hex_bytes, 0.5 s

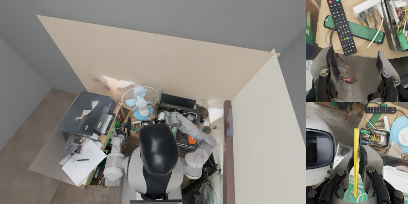R 16 1168 464, -70 72 3, -2 -6 100, 7. L -270 1436 523, 22 67 71, 97 -4 -25, 62. Camera 1399, 0 85 53, 100 0 0

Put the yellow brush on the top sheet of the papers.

A0680D9FB81882081CFFFB578DB4C8493881AA0808
